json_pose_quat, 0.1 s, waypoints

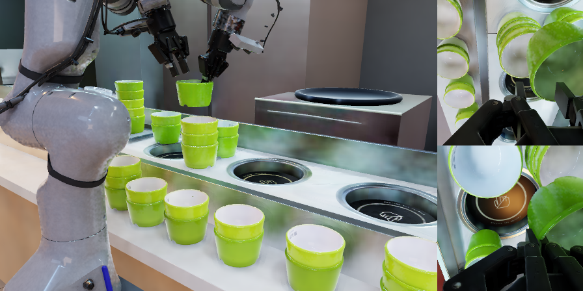R 557 -189 229, -16 34 -93, -99 -4 16, 6. L 451 -184 275, 16 -33 -93, 99 3 15, 41. Camera -308 -920 345, 76 60 -27, 62 -79 0
{"right": {"position": [0.557, -0.189, 0.229], "rotation": [0.063, -0.698, 0.691, 0.180], "gripper": 0.006}, "left": {"position": [0.451, -0.184, 0.275], "rotation": [0.176, 0.692, 0.697, -0.065], "gripper": 0.041}}

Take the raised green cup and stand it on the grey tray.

{"right": {"position": [0.557, -0.188, 0.229], "rotation": [0.063, -0.697, 0.691, 0.180], "gripper": 0.000}, "left": {"position": [0.450, -0.187, 0.253], "rotation": [0.177, 0.690, 0.699, -0.067], "gripper": 0.039}}
